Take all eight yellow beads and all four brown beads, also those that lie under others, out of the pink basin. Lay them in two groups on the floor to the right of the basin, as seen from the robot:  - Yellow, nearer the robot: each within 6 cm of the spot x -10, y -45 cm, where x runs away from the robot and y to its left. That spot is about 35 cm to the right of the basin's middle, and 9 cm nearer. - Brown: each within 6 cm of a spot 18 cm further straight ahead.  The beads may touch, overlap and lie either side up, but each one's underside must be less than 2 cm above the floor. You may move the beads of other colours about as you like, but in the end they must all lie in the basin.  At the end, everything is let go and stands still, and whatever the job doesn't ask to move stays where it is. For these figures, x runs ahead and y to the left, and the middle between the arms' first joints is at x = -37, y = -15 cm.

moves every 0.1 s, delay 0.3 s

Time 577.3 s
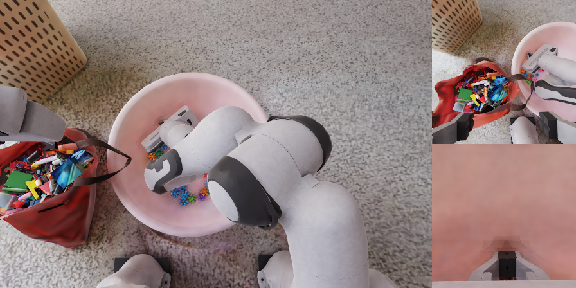C574 R450711330453573549572500569000e521597270 L410611284498600500600502501077e442558168

R501502499
R502504498
R503506497
R504508497
R504508496
R504508496
R504506495
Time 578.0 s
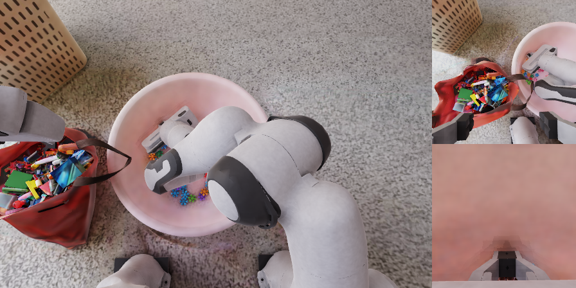C574 R450712330453574549572500569000e521597270 L410611284498600500600502501077e442558168

R505505493
R507505489
R509506484
R510505481497501498500
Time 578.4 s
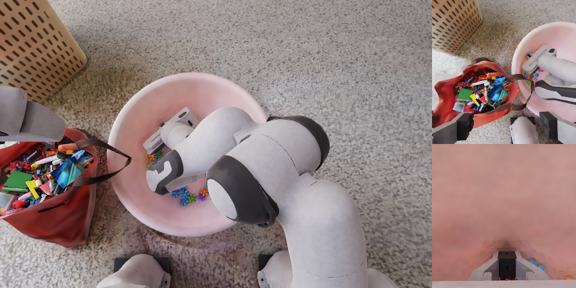C574 R450713329453574548571500570000e520598270 L410611284498600500600502501077e442558168

R509500483
R508499484497500499500e493489489
R508499485e497490492
R509499487
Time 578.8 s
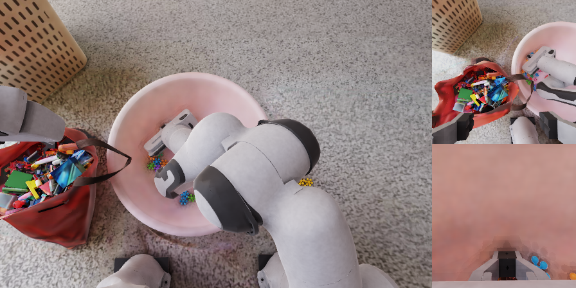C574 R450715328453573549572499570000e516598268 L410611284498600500600502501077e442558168

R509499488
R509499488
R508498489
R506497493
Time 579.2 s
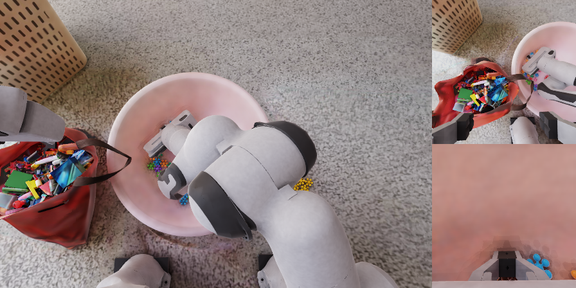C574 R450715327453573549571500570000e514598266 L410611284498600500600502501077e442558168

R503496497
R500495501
R498496503
R497497504
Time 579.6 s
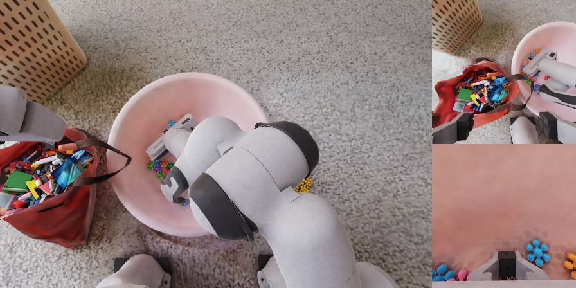C574 R453716324454575547571501570000e514596266 L410611284498600500600502501077e442558168

R498499503
R498500502
R498501502
R498501502
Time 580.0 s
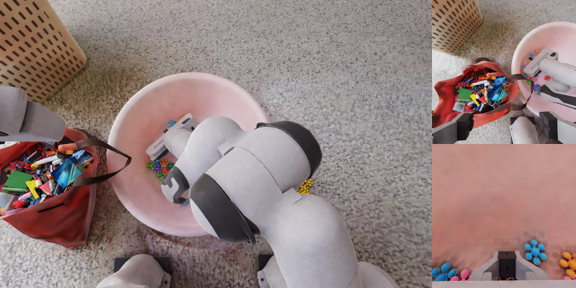C574 R453714324453575547572501570000e515595265 L410611284498600500600502501077e442558168

R498501502
R499501502
R499501502
R499501502
R499501502
R499502501
R499502501
R499502500
R499502500
R501503496499501498500
R502505492498501497500
R503504487496501495500
R503502484495502494500
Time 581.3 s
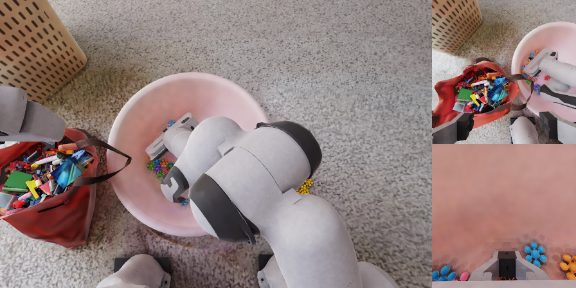C574 R452714324453575547571501570000e515595265 L410611284498600500600502501077e442558168

R504499480493502493500
R505497475492502492500
R506497469490501491500
R508497466490501490500
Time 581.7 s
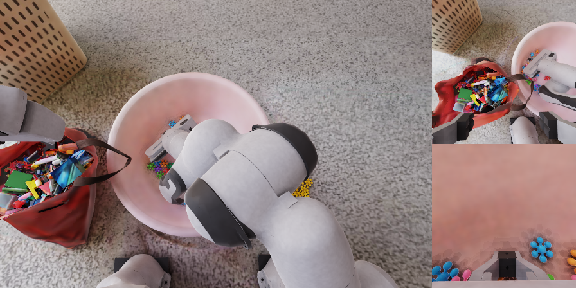C574 R452716322456578545571500570000e513594263 L410611284498600500600502501077e442558168

R510497467490501490500
R511496467491501491500
R511496470493502493500
R511496473495502495500
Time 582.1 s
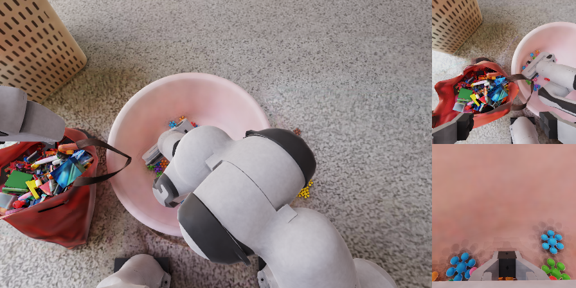C574 R451717317462585538571500570000e511590259 L410611284498600500600502501077e442558168

R511496480497502497500
R511496486
R511489490
R511483492
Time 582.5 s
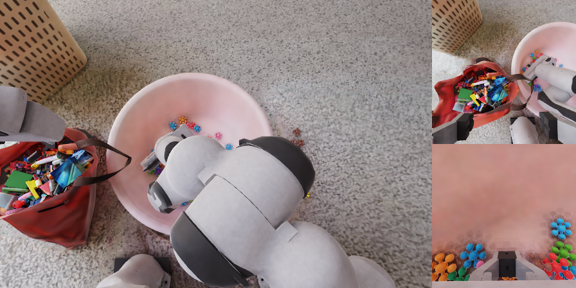C574 R451717311468589533571500570000e509587254 L410611284498600500600502501077e442558168

R512468491494493492500
R513456490488484486500
R517452489485477481536
R521451490485474480536
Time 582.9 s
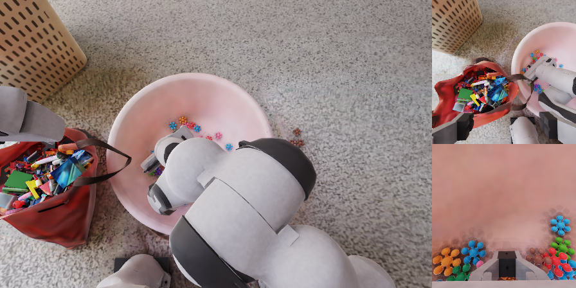C574 R452716310469590532571500570000e510584252 L410611284498600500600502501077e442558168

R523462492489479485525
R522475493493484490500
R515490494497490495500
R510499493498493498500
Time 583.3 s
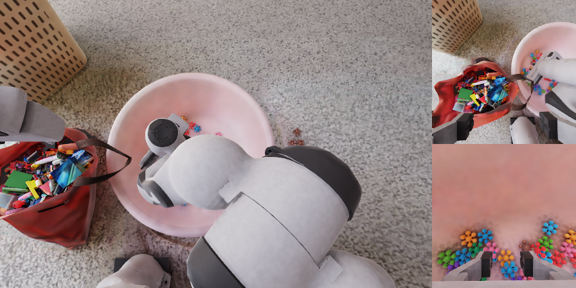C574 R455704308482597513557500582035e517574247 L410611284498600500600502501077e442558168

R507502493499495499500
R506502494499495500500
R506502494499496500500
R506502494499496500500
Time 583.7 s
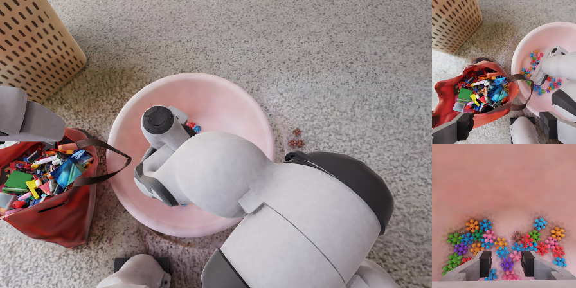C574 R458699308487599509551499586035e521570244 L410611284498600500600502501077e442558168

R505501494499497500500
R503500496
R501498498
R500497499
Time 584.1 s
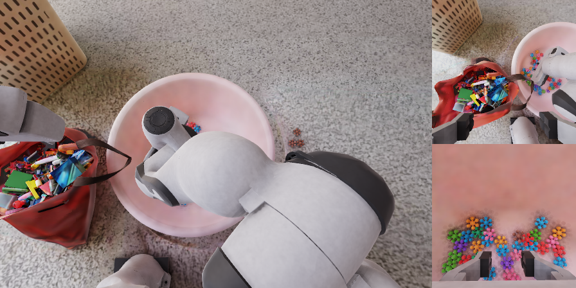C574 R459700307488599507549499587035e521570244 L410611284498600500600502501077e442558168

R500497499
R500497499
R500497499
hold
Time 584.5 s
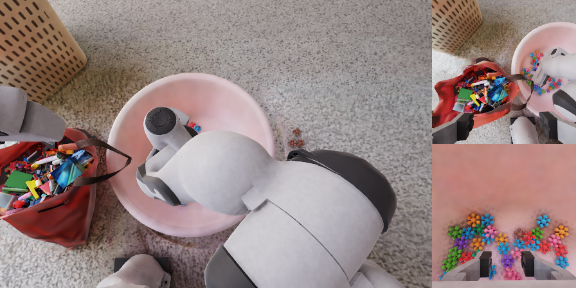C574 R459701306487599507548500588035e521570245 L410611284498600500600502501077e442558168

hold
hold
hold
hold
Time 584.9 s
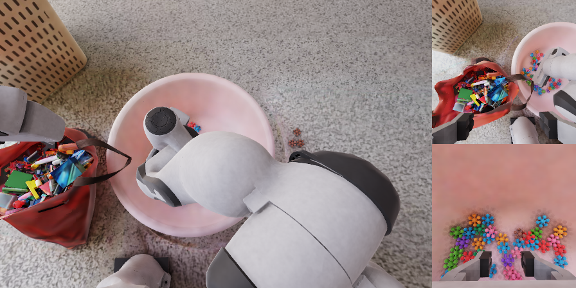C574 R459700306487599507547500588035e522569244 L410611284498600500600502501077e442558168

R499506511500500500495
R499511521500500500495
R497522530500500500493
R495532537500500500493
R492540532500500500493
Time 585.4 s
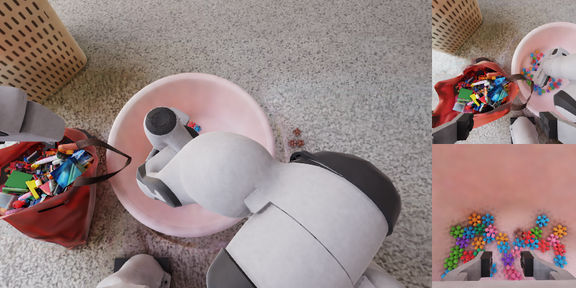C574 R460699306487599507548500588029e522569245 L410611284498600500600502501077e442558168

R491544525499500500493
R490540517500500500495
R491533513500499500494
R492526511501499500496
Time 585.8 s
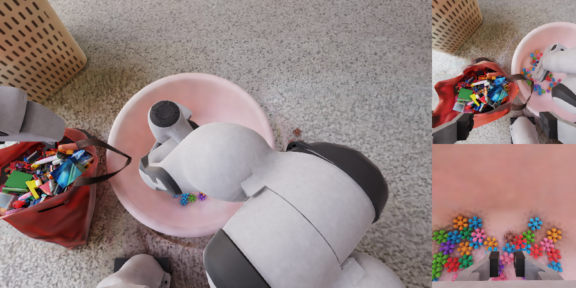C574 R460704312487599507548500588016e521573249 L410611284498600500600502501077e442558168

R492521510501499500495
R493517510
R493515510
R493513510
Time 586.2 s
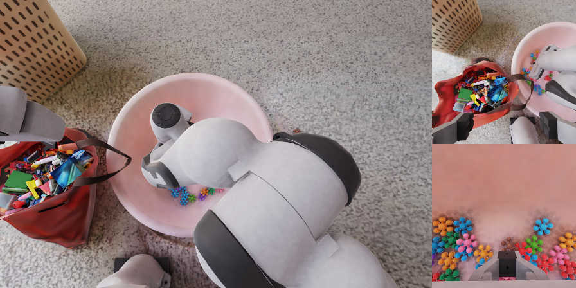C574 R460712313487599506548501588000e518578253 L410611284498600500600502501077e442558168

R494512509
R494512509
R494511509
R495511508
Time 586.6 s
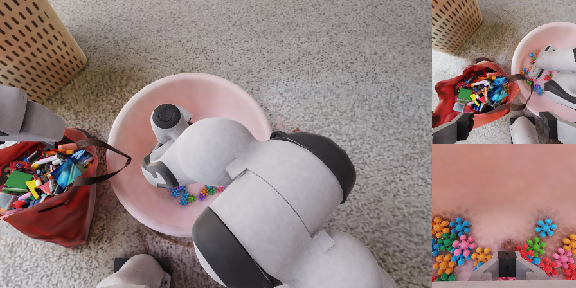C574 R459713314487599506548501588000e517579254 L410611284498600500600502501077e442558168

R496508506
R498505504
hold
R501502499
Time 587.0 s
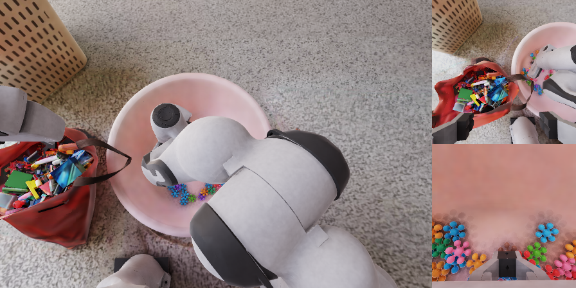C574 R458716316487599507548500588000e516581255 L410611284498600500600502501077e442558168

R501501498
R501501498
R501501498
R501501498
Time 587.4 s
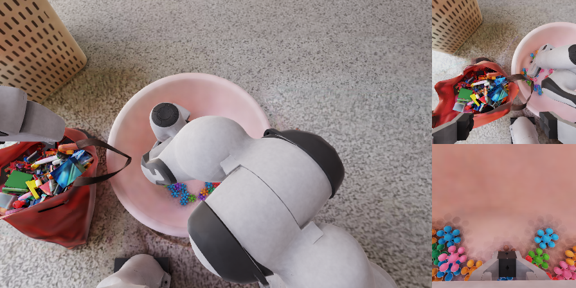C574 R458716316487599508547500588000e516582256 L410611284498600500600502501077e442558168

R501501498
R501501498
R501501498
R501501498
R499503498
R498506497
R493506497
R489506497
R486506497
R484506497
R487506498
R491506499
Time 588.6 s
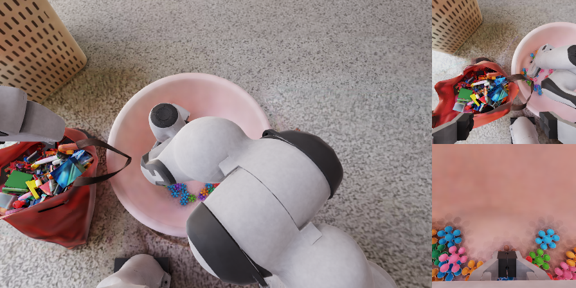C574 R457716316487599508547499588001e515582255 L410611284498600500600502501077e442558168

R494500499
R495495499
R496479499
R498464499499499500500
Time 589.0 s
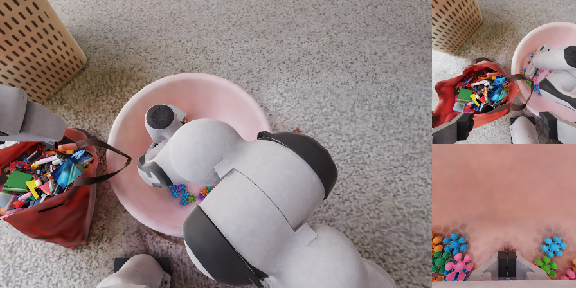C574 R454716316487599508547499588001e514583255 L410611284498600500600502501077e442558168

R501454498500498501534
R505446498500497501534
R508448496500498501521
R512455494
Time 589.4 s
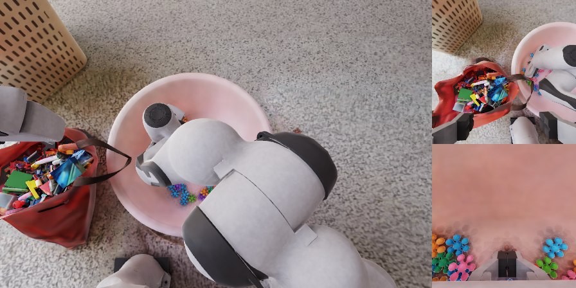C574 R454714316488599507547500588008e514582254 L410611284498600500600502501077e442558168

R513467493
R512476493
R510481493
R508482494
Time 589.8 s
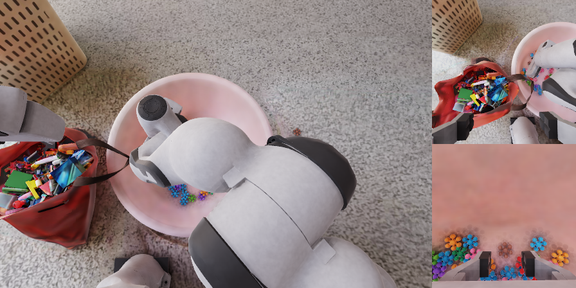C574 R453705316488599507546500589035e517577251 L410611284498600500600502501077e442558168

R507482495
R506482496
R505484498
R503489498
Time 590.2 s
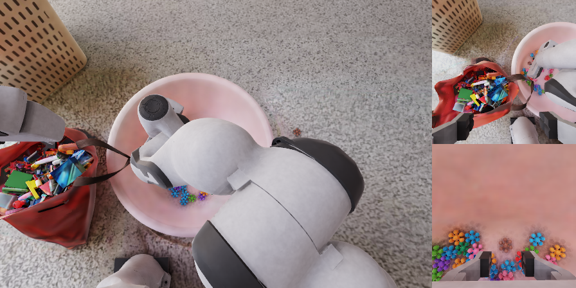C574 R455704315488599506546500589035e518575250 L410611284498600500600502501077e442558168

R500495499
hold
R498504501
R498504502
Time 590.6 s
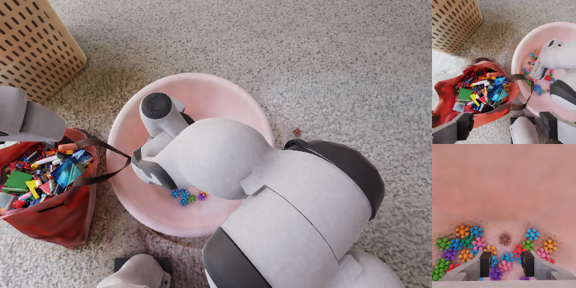C574 R456699314487599507545500589035e521572248 L410611284498600500600502501077e442558168

R498504502
R498504502
R498504502
R498504502
R498504502
R497503503
R497501503
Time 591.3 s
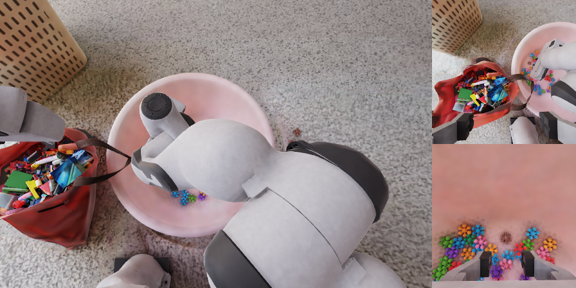C574 R457699314487599506545500589035e521572248 L410611284498600500600502501077e442558168

R497500504
R497499503
R498500502
hold
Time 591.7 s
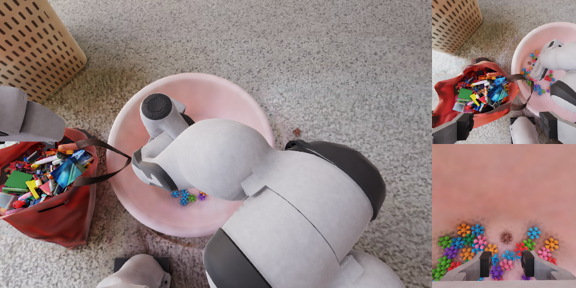C574 R456700314487599506545500589035e521572248 L410611284498600500600502501077e442558168

hold
hold
hold
hold
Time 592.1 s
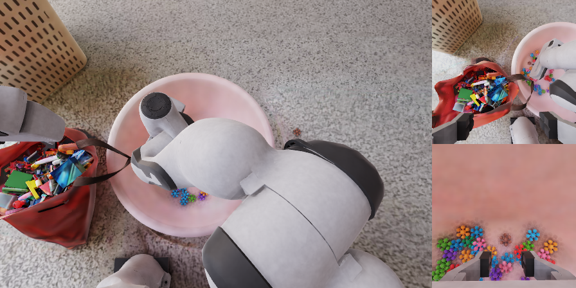C574 R456700315487599506545500589035e520574249 L410611284498600500600502501077e442558168

R500511500
R500523501
R498534502
R496542503
R494539504
R494533504
R494522504
R495514504
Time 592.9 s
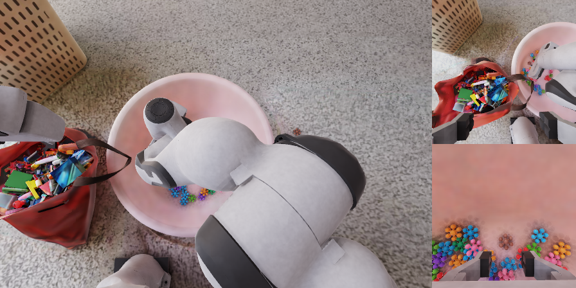C574 R456710315487599506545501589035e518578253 L410611284498600500600502501077e442558168

R496507503
R497504502
R498501502
R498500501
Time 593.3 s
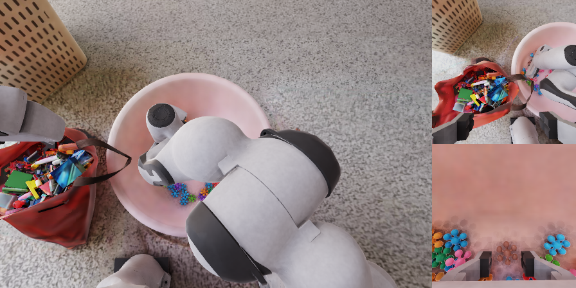C574 R455716315487599506546501589035e515583256 L410611284498600500600502501077e442558168

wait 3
R499502500
R500504500
R501505499
R502506499
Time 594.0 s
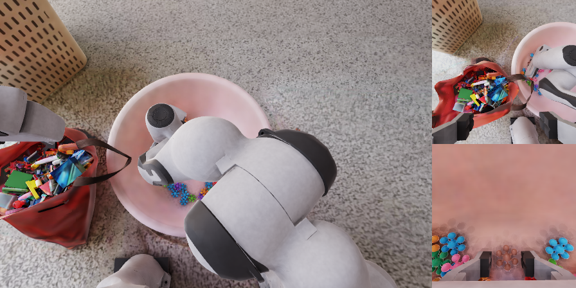C574 R455717316487599506545501589035e514584256 L410611284498600500600502501077e442558168

R503505496
R505505494
R506505491
R508505489
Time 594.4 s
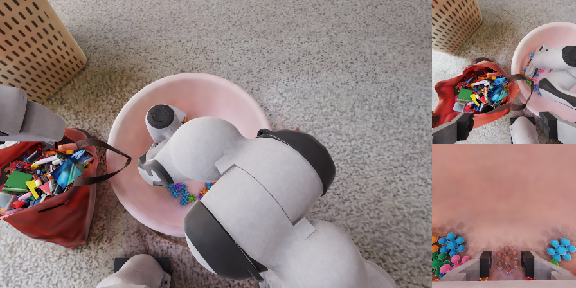C574 R454718315487599506545500589035e514584256 L410611284498600500600502501077e442558168

R510505487
R511505485
R511505485
R511505485
R511505485
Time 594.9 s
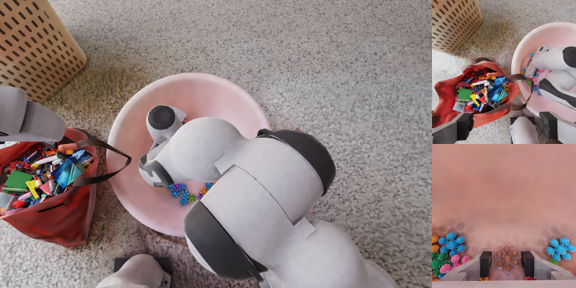C574 R454717315486599508545500589035e514584256 L410611284498600500600502501077e442558168

R511505485
R511505485
R511505485
R511505485
R511505485
R511505485
R511505485
R511505485
R511505485
R511505485
R507504490
R504504495
R502502498
R500501501
R500501501498499498495
R500501501499499498495
R501501500499499499493
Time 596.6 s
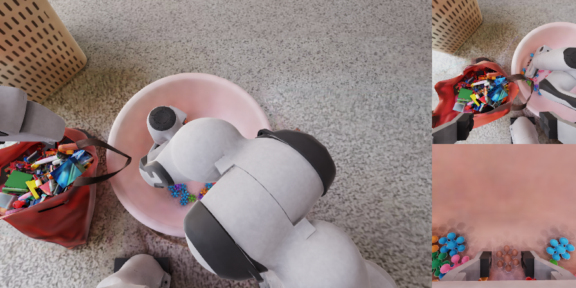C574 R454717315485599508545499589035e514584256 L410611284498600500600502501077e442558168

R501501499499499499493
R502494499499499499493
R502486499499499499493
R506470497499499498495
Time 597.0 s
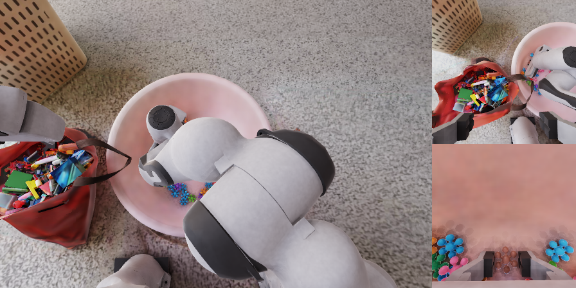C574 R454717316486599508545499589026e514584256 L410611284498600500600502501077e442558168

R511454496499499498495
R533440496499498498506
R555432495499498497500
R579433494498496495500
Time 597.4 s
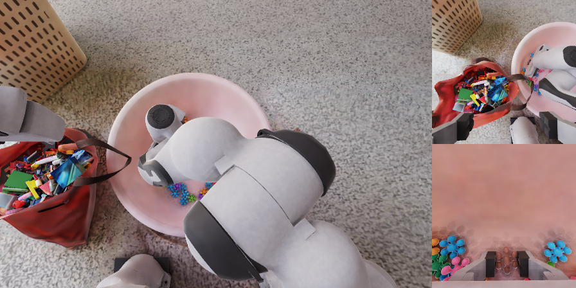C574 R454716316486599508545499589024e515583256 L410611284498600500600502501077e442558168

R592438492497495494500
R596443490496494494500
R594447488496493494500
R590450487496492494500
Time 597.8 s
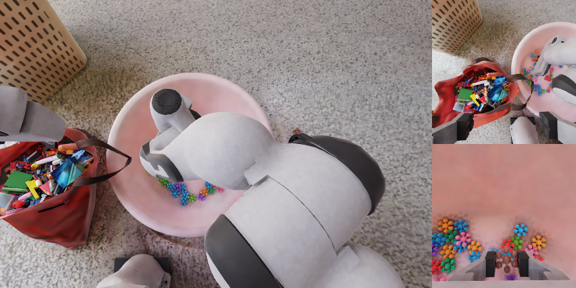C574 R465700320488599508543498590024e523573250 L410611284498600500600502501077e442558168

R588451487496492494500
R587452487496493494500
R587452488496493495500
R575458488497494496500
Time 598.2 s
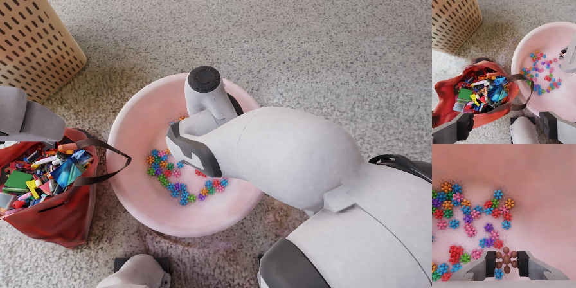C574 R494684323495600504536498593024e538561240 L410611284498600500600502501077e442558168

R564465487498495497500
R540478485499497497500
R522489484499498498500
R510496484
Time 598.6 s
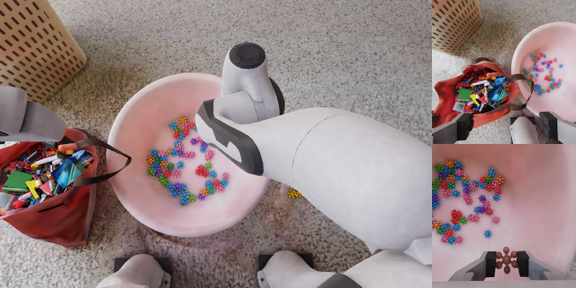C574 R515673325498600501531500595024e546556232 L410611284498600500600502501077e442558168

R506498485
R506498486
R506498486
R506497487
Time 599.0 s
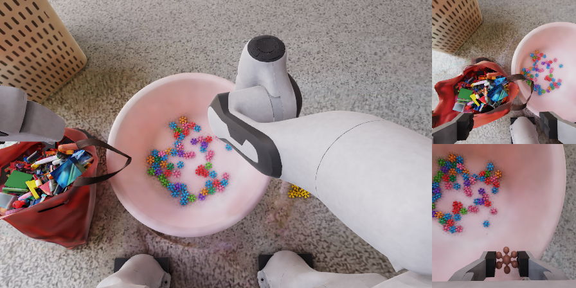C574 R521669325498600501530500595024e548554228 L410611284498600500600502501077e442558168

R505496490
R504495494
R502497498
hold
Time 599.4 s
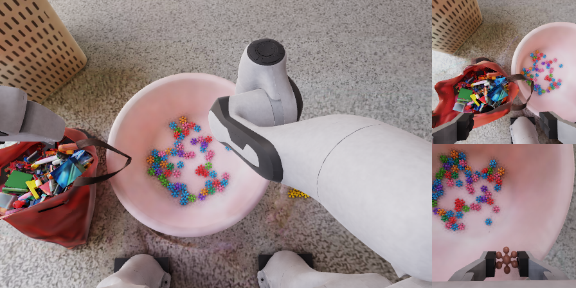C574 R522670322499600500529501596024e549554227 L410611284498600500600502501077e442558168

R500501502
R499503503
R499503503
R499503503
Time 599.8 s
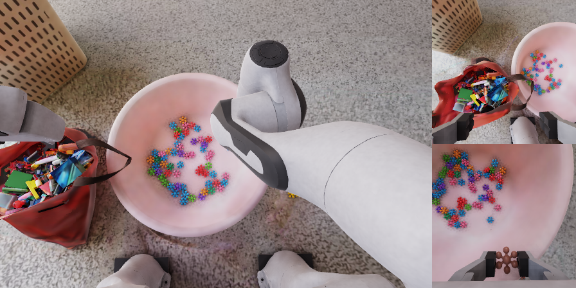C574 R523668320500600500529500596024e550553224 L410611284498600500600502501077e442558168

R499503503
R499503503
R499503503
R499503503
R499502503
R499501503
R499500503
R499499503
R499499503
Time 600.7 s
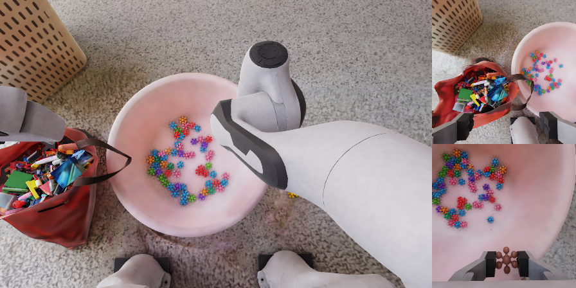C574 R523669320500600500529501596024e549553224 L410611284498600500600502501077e442558168

hold
hold
hold
hold
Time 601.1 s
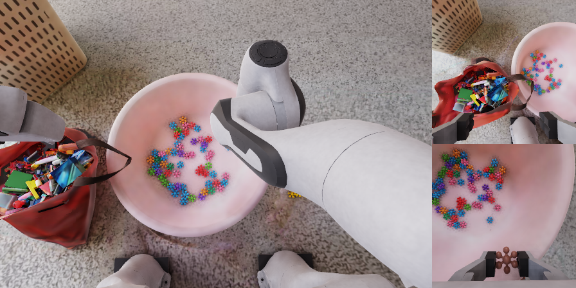C574 R523669321500600500529500596024e549553225 L410611284498600500600502501077e442558168

hold
R515494500
R529488501
R557489503500499501500
R579490502499499502500
R589503500499498504500
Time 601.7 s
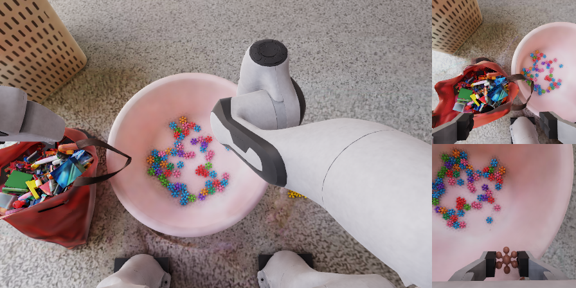C574 R523669322500600500528500596024e550554225 L410611284498600500600502501077e442558168

R589515497498498506500
R569541495498498508500
R551564496498498509500
R531585498498499508500
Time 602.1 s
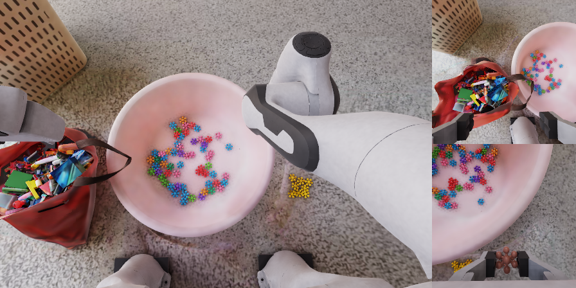C574 R546669325499600499526501597024e553554227 L410611284498600500600502501077e442558168

R520598500498499507500
R511592501499500505500
R506581503500501504500
R502561506500501503500
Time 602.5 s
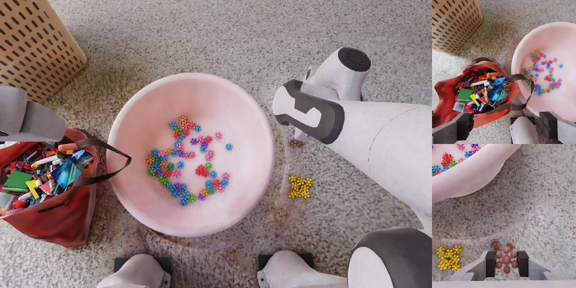C574 R564684324491600497523505597024e556558237 L410611284498600500600502501077e442558168

R501544507501502503500
R500528507502502502500
R500517507502502502500
R500509505502502501500
